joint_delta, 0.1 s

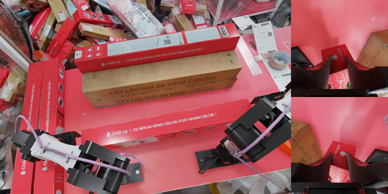R joints -65 76 52 -59 -18 25, 144 -374 105, 32 3 -95, -95 0 -32, 40. L joints 61 68 47 -60 17 -30, 143 340 106, 32 -3 -95, 95 1 32, 38. Camera -109 30 853, 47 2 -88, -16 -98 -10

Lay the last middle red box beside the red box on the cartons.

R567503659321427584499 L413517667331581398499
